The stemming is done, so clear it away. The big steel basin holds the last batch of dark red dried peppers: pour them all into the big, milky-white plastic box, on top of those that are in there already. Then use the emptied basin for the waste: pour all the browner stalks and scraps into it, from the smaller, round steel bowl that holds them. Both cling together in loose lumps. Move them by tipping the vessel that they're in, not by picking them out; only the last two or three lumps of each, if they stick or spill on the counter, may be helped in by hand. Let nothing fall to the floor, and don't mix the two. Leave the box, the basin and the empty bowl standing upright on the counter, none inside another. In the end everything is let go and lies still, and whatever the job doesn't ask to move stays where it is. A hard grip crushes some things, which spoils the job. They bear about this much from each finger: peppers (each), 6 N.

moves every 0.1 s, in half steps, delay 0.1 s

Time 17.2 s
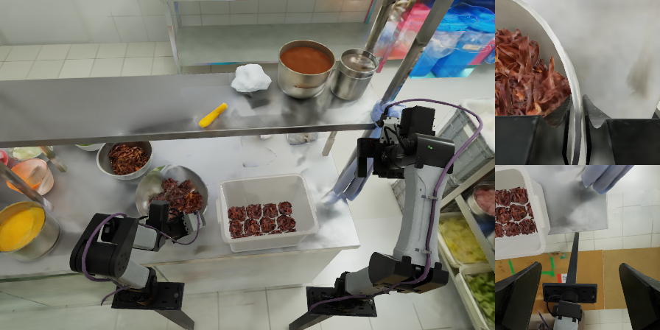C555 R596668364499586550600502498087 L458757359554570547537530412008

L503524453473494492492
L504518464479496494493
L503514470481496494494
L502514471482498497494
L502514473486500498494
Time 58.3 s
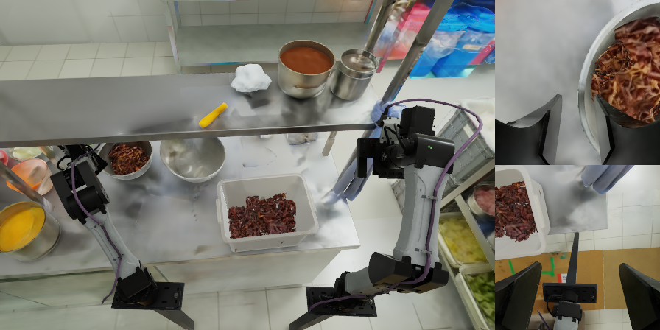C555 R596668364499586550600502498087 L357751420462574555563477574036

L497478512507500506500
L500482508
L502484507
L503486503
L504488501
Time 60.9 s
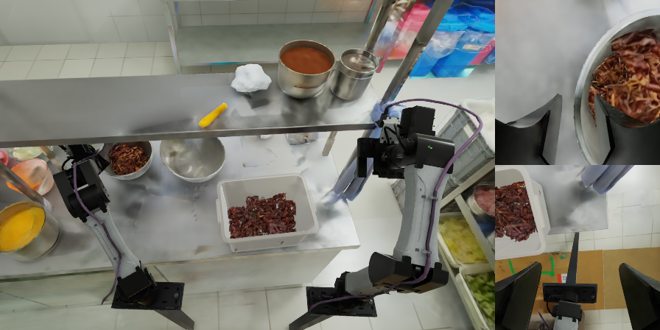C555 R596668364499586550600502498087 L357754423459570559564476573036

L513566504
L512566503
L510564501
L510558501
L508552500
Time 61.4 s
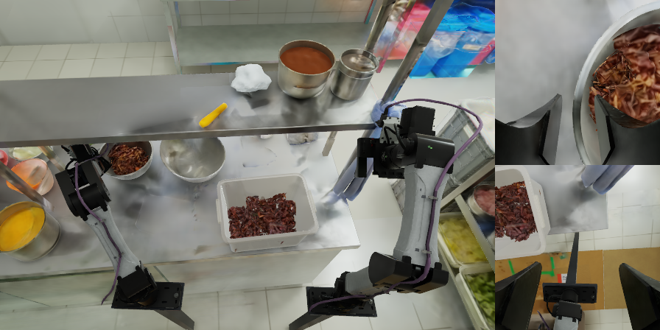C555 R596668364499586550600502498087 L357758424459570559564476573036

L508548500
L508548500
L511548499
L509548498
L509542498
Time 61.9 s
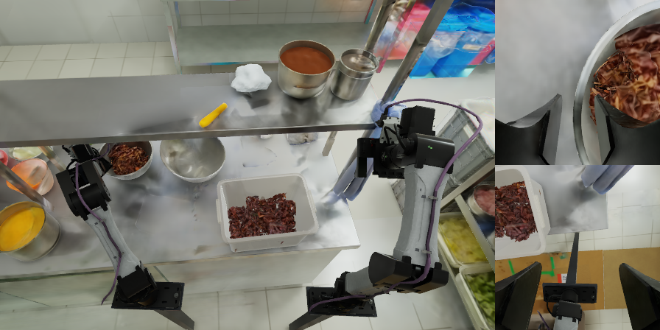C555 R596668364499586550600502498087 L358760424460570558564476573036

L504522501
L499500504
L496488507
L496488507
L496488507
L496490505
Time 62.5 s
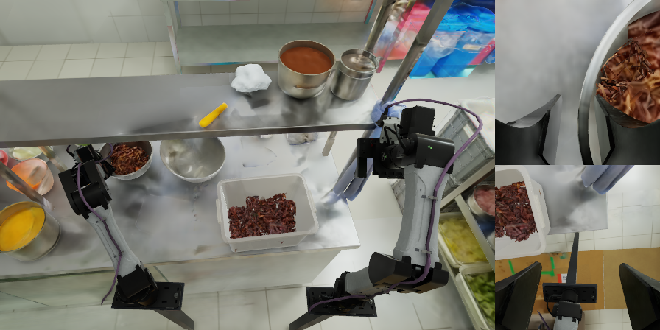C555 R596668364499586550600502498087 L359765423461573556563477574036

L497492503
L499494502
L499496502
L499496502
L500496500
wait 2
L500496500502500501464
L500498500502500501464
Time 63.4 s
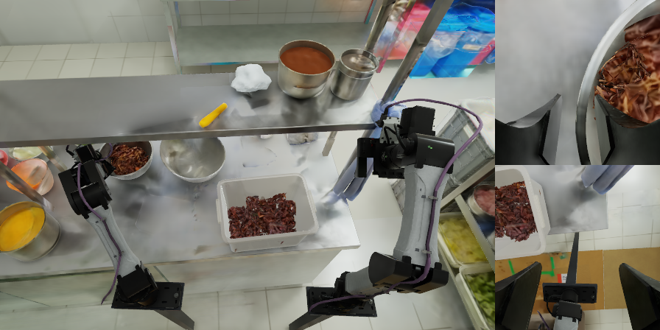C555 R596668364499586550600502498087 L359764424460572557563476574027

L501498498499500502482
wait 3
L502482501502500501496
L501462504506500502496
L504436509508502502496
L506410514512502503496
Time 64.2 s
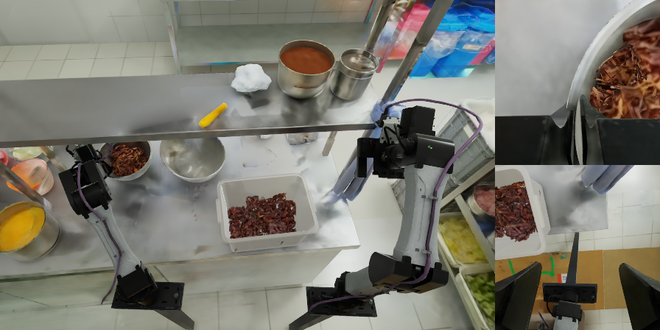C555 R596668364499586550600502498087 L359764424460572557563477574004

L504412516512502503496
L502418521513502504496
L501434519514502502496
L502448515510502501496
L502452515510502501496
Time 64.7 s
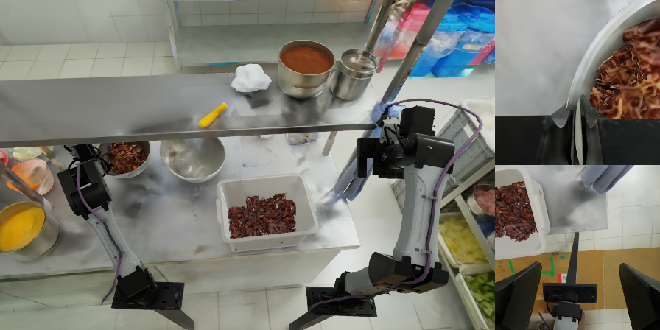C555 R596668364499586550600502498087 L359759425459570558564476573004

L502452515510502501496
L500454515510502501496
L500462513508500500496
L502480509
L505498506
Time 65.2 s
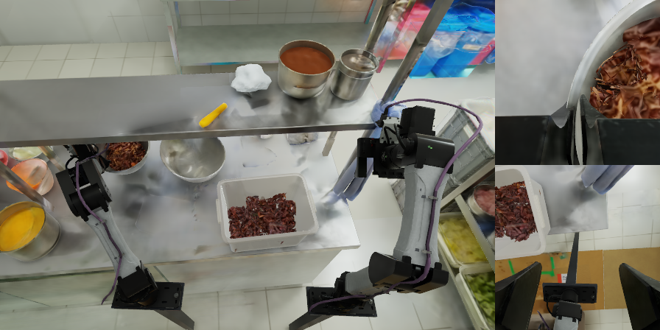C555 R596668364499586550600502498087 L358752426458567561564475573004

L506508502
L504508501
L504508501
L502508501
L502506501
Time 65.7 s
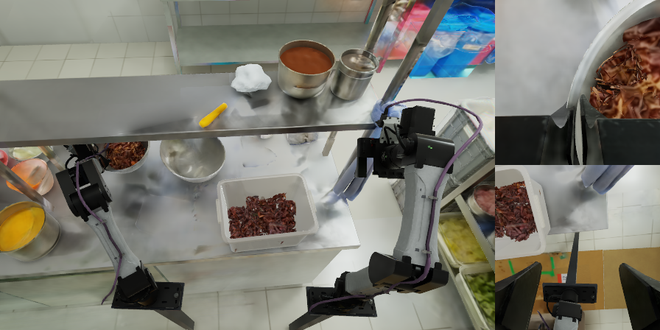C555 R596668364499586550600502498087 L358752426458567561564474573004

L502506501
L502506501
L500506500
L500506500
L500506500
L514462517513500500496
L527420535523502500496
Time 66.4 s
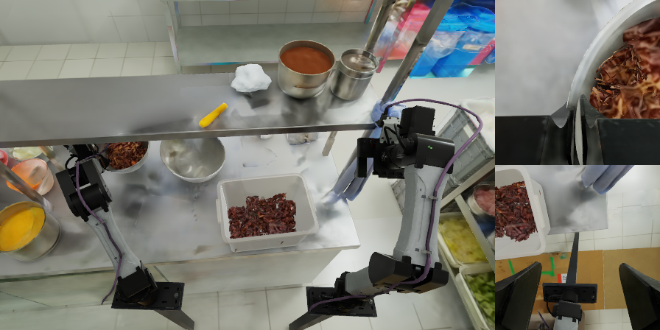C555 R596668364499586550600502498087 L359752426459568561564474572004

L543380554536502506496
L551344569548504514496
L531362557544502515496
L532364561548504522496
L539376559548504527496
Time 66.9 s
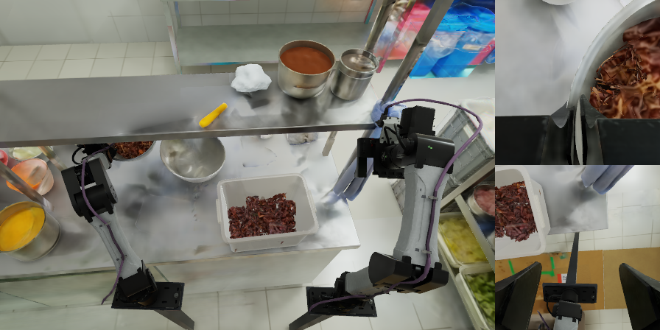C555 R596668364499586550600502498087 L370736436461556573568464564004

L551392554547504532496
L559392555547504539496
L544394548545502538496
L534386541544500542496
L527380537545498546496
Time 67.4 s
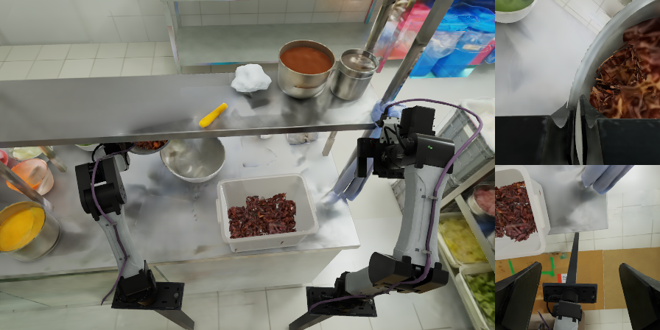C555 R596668364499586550600502498087 L387731444464539585578464550004

L516386530541494545496
L527386529540496549496
L540388528541498552496
L525402520537496544496
L528410517534496547496
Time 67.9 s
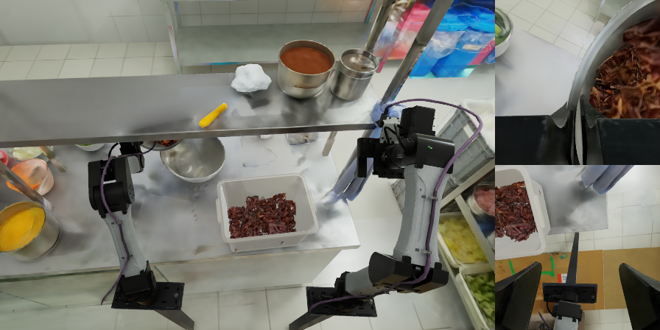C555 R596668364499586550600502498087 L398722451465519592589477539004

L529418515533494551496
L532428511534494556496
L538440511533496560496
L531454507529496558496
L523466500524492559496
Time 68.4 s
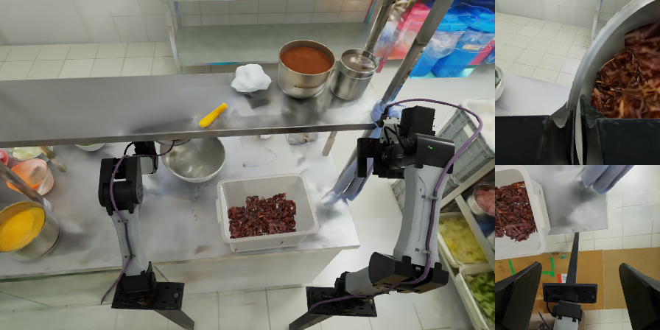C555 R596668364499586550600502498087 L411711455471497596596499529004

L512464495523492557496
L508456494525492557496
L509452492525492555496
L511450491524494555496
L515450490521496556496
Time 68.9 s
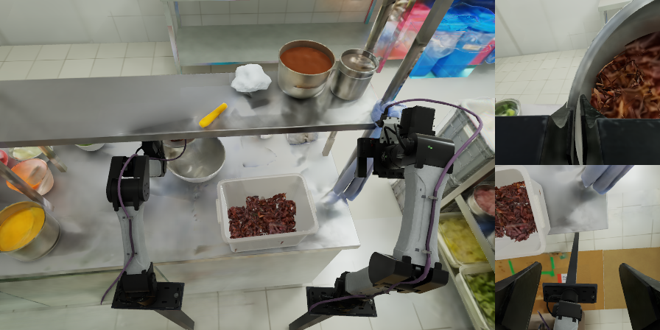C555 R596668364499586550600502498087 L415708456475484596593525528004

L518448489519498556496
L518450489517498555496
L518456487515496554496
L519456485513496556496
L522456483513496556496
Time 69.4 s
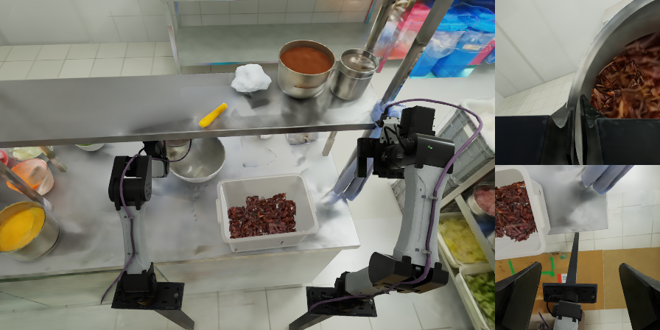C555 R596668364499586550600502498087 L420702456485475596583550526004

L525454480513494556496
L528448477513494556496
L533442474515492556496
L536434471517492557496
L539424468519492558496
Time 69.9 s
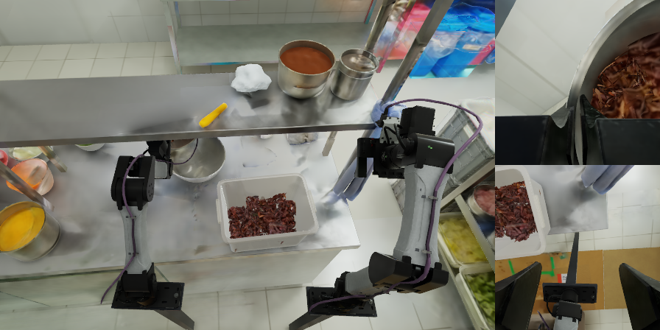C555 R596668364499586550600502498087 L428703456497476597563575520004

L539416466521492556496
L540408464525492557496
L540406464527490558496
L542410464527490558496
L546418463525490557496
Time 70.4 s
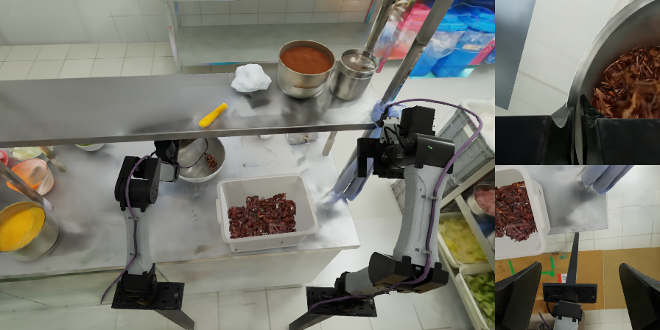C555 R596668364499586550600502498087 L439701453507478597538591518004

L548420464527490558496
L548422464527490558496
L546424465529490558496
L541426466529488557496
L525428472529490544496
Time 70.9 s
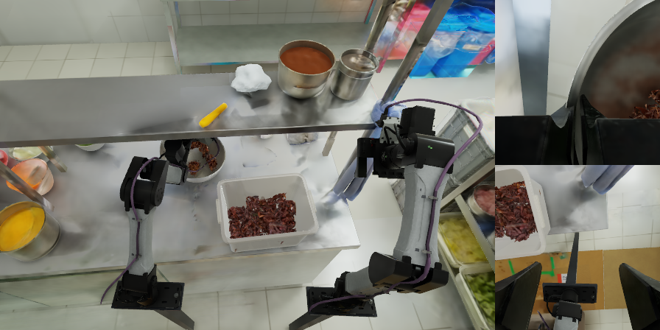C555 R596668364499586550600502498087 L451700451516479596509598520004

L521432473528490539496
L516436473527488537496
L516440475527488535496
L513442477525490530496
L509446478524490526496
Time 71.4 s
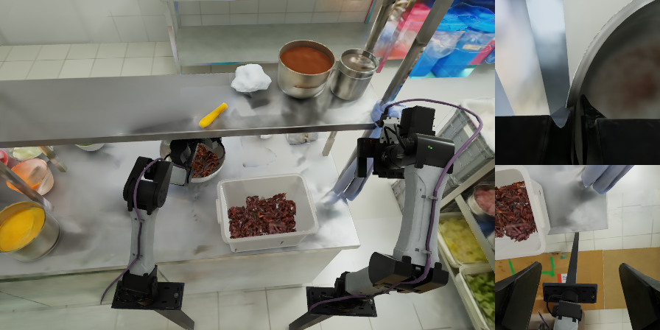C555 R596668364499586550600502498087 L457698449520478595492597524004

L504448478524490526496
L506450479524490526496
L508452479523490528496
L512452481525490528496
L506454481522492523496
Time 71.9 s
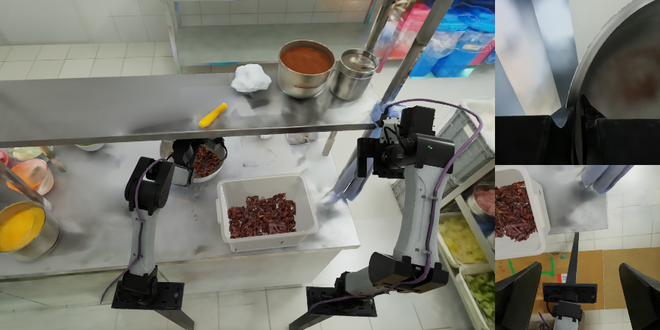C555 R596668364499586550600502498087 L460697449522478595481594527004

L499456483522492517496
L494458484521492513496
L492458485520492510496
L492460485520492510496
L492460485519492508496
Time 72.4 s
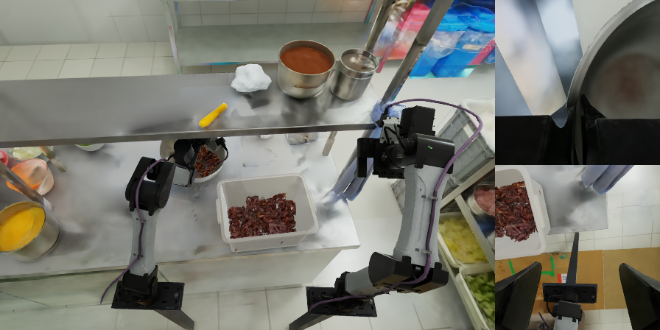C555 R596668364499586550600502498087 L461696448523477595477593529004

L492464485517494507496
L493472490513494504496
L494482492508496502496
L493490494
L497498497
